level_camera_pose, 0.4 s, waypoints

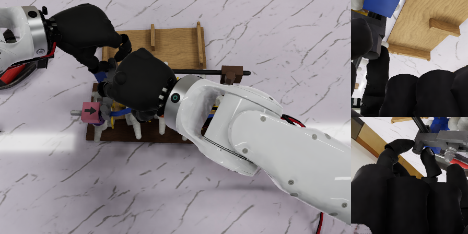R -92 535 239, -37 93 3, 58 26 -77, 32, tips -19 -120 209, -10 -159 202, -24 -125 103, -9 -127 94, 10 -120 89. L -132 572 331, 38 85 -36, 65 4 76, 10, tips 5 150 190, 4 160 183, -15 136 94, 0 135 82, 16 126 79. Camera 700, -2 93 36, 100 2 0
R477634310463593503558526423032t500500500i500500500m500500500r500500500l500500500 L467643333538585464565504576010t500500500i500500500m500500500r500500500l500500500

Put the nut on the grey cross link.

R506630315481598508549517415036 L467643333537585463565505576000t499500501
